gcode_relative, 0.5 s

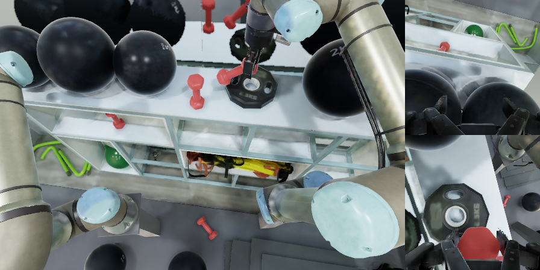R 344 -160 1061, 0 -1 -100, -89 46 0, 61. L 376 590 1057, 47 -2 -88, 1 100 -1, 88. Camera -172 19 1629, 46 -1 -89, -7 -100 -2

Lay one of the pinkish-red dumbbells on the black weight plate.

T1 G91 G1 X-7.6 Y-12.7 Z-13.7 A0.0 B0.0 C0.0 S22.1
